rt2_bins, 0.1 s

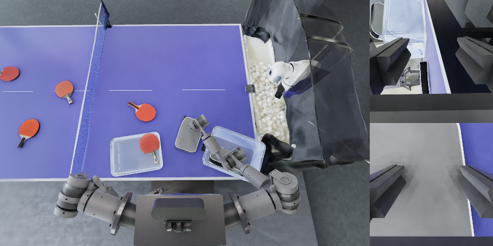R 492 -122 48, 25 -15 -96, -50 -87 0, 60. L 62 97 23, 42 -90 -13, -7 11 -99, 54. Camera 43 -22 1448, 34 0 -94, -1 -100 0

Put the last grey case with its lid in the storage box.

0 127 129 128 128 128 128 48 128 128 128 128 128 128 67
